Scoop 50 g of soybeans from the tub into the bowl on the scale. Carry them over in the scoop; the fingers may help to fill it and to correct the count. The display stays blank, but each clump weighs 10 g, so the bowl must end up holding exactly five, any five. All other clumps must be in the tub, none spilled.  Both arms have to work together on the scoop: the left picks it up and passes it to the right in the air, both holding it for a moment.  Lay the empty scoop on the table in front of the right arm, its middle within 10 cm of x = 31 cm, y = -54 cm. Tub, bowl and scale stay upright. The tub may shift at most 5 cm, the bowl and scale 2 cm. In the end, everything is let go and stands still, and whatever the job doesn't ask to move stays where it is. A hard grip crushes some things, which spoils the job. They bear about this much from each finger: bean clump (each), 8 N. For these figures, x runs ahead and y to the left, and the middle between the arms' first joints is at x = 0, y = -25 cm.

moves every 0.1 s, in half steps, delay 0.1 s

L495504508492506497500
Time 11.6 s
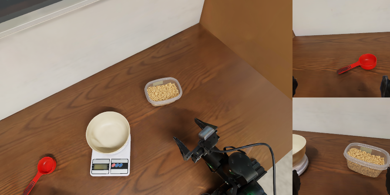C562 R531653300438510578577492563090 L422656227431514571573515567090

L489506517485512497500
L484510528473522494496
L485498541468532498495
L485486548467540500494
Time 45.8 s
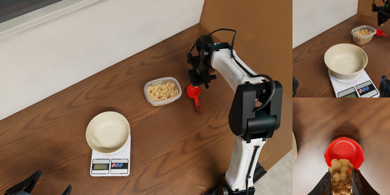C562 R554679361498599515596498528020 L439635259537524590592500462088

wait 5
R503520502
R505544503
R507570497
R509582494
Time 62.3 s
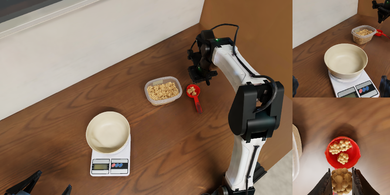C562 R554675362498599515596497528020 L439635259537524590592500462088

R506520499
R507520497
R504514498
R501510498
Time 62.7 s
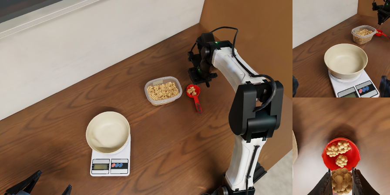C562 R555678363498599516596497527020 L439635259537524590592500462088

R501506498
hold
hold
R501504498
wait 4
R500524500
R498546499
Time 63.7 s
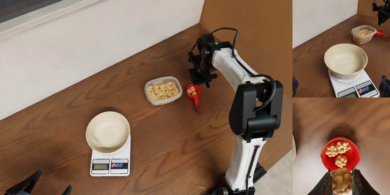C562 R555679363498599517596497528020 L439635259537524590592500462088

R499566494
R500576493
R500568493493500500500
R499560490491500499500
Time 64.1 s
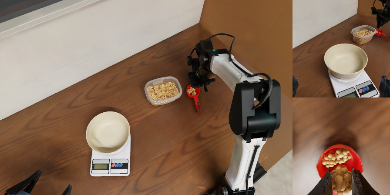C562 R555687363498598519596497528020 L439635259537524590592500462088

R499548490491500499506
R498536492491500499506
R500530493493500500500
R499530494493500500500
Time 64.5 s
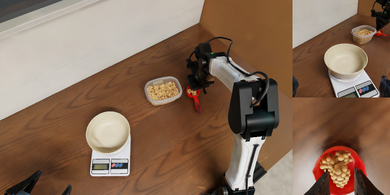C562 R555689363498598518596497528025 L439635259537524590592500462088

R497498493493500500500
R500466493493500500500
R496422499
R492380519
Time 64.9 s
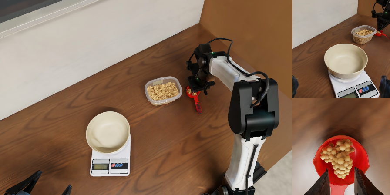C562 R556688359499599512596498528025 L439635259537524590592500462088

R457374522511496502500
R425386516512492503500
R403424506509488504500
R393458499507488504500
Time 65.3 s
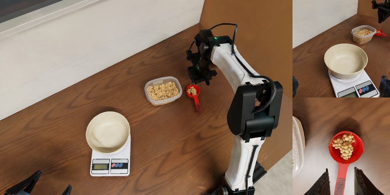C562 R548671360498599513595498532025 L439635259537524590592500462088

R400480497503490502500
R405492495501494503500
R405504495499494502500
R409518493496494502500
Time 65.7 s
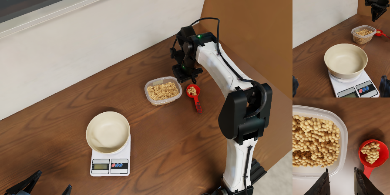C562 R533667359495599515592498540025 L439635259537524590592500462088

R423548493493496500500
R436568496493498500500
R451568499494500498500
R471584493489502498500
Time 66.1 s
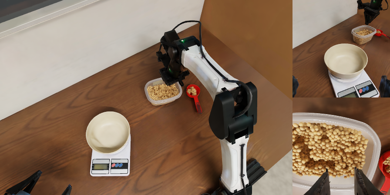C562 R523673359494599515590499543025 L439635259537524590592500462088

R483600489488502497500
R492596487486502496500
R494596484486502496500
R493590488491502496500
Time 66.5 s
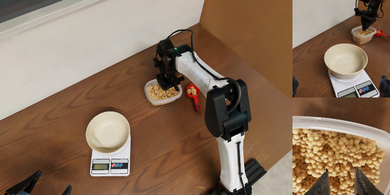C562 R522684359495599513590499543025 L439635259537524590592500462088

R492574461489502495500
R492560432486502496500
R463550433486502496500
R434546447486502496500
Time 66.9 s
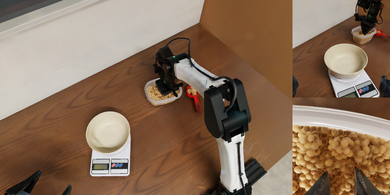C562 R521691354497599512590498543025 L439635259537524590592500462088

R435534501494502501500
R437538531497500508500
R464540536496500507500
R508542524492502505500
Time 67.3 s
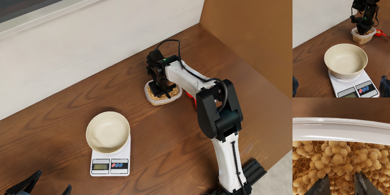C562 R514691358496599516590497543025 L439635259537524590592500462088

R545542515490502501500
R554544512489500498500
R541546481487500494500
R531548453486500488500
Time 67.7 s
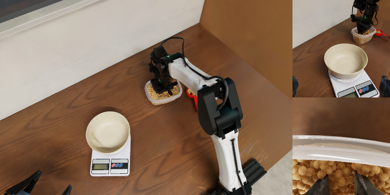C562 R516692360491599514590502543025 L439635259537524590592500462088

R526540453487502487500
R525532459485502486500
R521530464484502487493
R518526469484502487493
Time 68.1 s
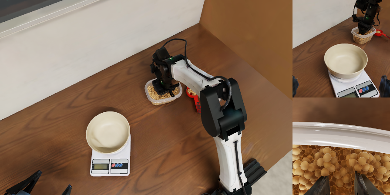C562 R518692358491599514590502543023 L439635259537524590592500462088

R516526472486502488500
R514524475488502490500
R509500479491500492500
R508474481493500493500
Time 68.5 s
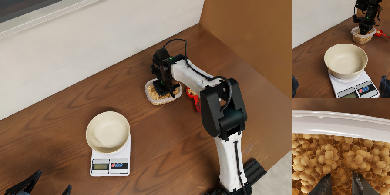C562 R518692357493599512590501543020 L439635259537524590592500462088

R502434487496500495500
R492396502
R500370522512502503500
R514360533520506506500
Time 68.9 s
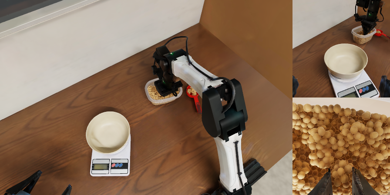C562 R521682353497600505590501543020 L439635259537524590592500462088

R546394532518508505500
R570432531513510502500
R576462526508510498500
R579480518504508498500
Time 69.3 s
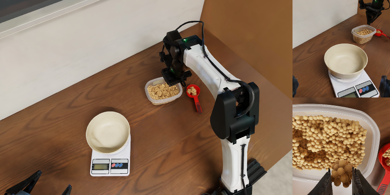C562 R530670358495599512593500537020 L439635259537524590592500462088

R579484514504508498500
R576486511504508498500
R577488514506508499500
R573492512506506499500
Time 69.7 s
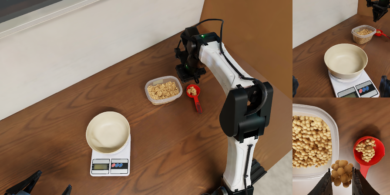C562 R542670360497599513595499531020 L439635259537524590592500462088

R570494510504506498500
R548492507
R524506504
R508520503
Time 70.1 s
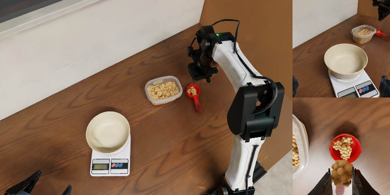C562 R554671362498599515596498527020 L439635259537524590592500462088

R504526498
R507522497
R506516499
R504512501
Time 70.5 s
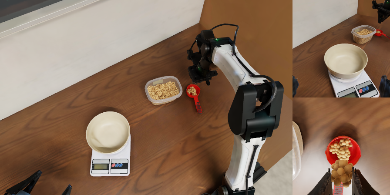C562 R554676362498599515596498528020 L439635259537524590592500462088

R503512499
R503514499
R504514498
R503510499
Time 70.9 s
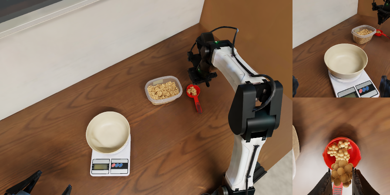C562 R555678362498599515596498528020 L439635259537524590592500462088

R503506499
hold
hold
hold
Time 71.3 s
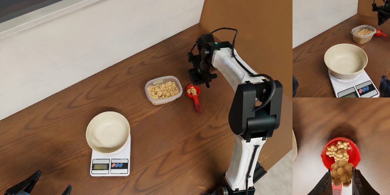C562 R555679362498599515596497528020 L439635259537524590592500462088

hold
R504520501
R512542500500502500500
R515560495
R514568493
R508560491
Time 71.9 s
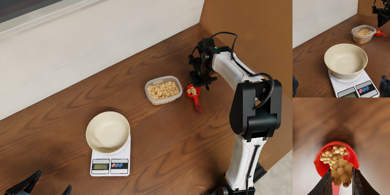C562 R557685363498598518596497527020 L439635259537524590592500462088

R503554492493500500500
R500544493493500500506
R500538493493500500506
R499532490493500500500
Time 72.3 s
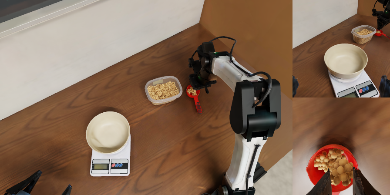C562 R558689363498598519596497527025 L439635259537524590592500462088

R500530493493500500500
R500496486499500502500
R500464481505502503500
R501442469522502507508
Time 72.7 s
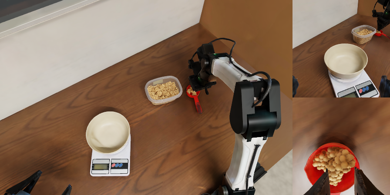C562 R558690360498599517596497527025 L439635259537524590592500462088

R499418468538504511508
R498432458543504514507
R497458453542506516500
R496488445537506517508
